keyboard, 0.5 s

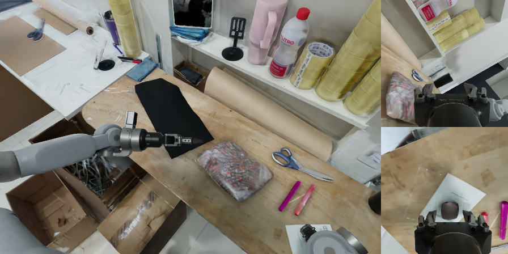R 392 788 108, 35 90 24, -55 0 84, 61. L 31 617 369, 100 0 -3, -2 -87 -50, 73. Camera 805, 0 82 57, 100 0 0

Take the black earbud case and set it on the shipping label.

R> a1 r9 s1 L> z2
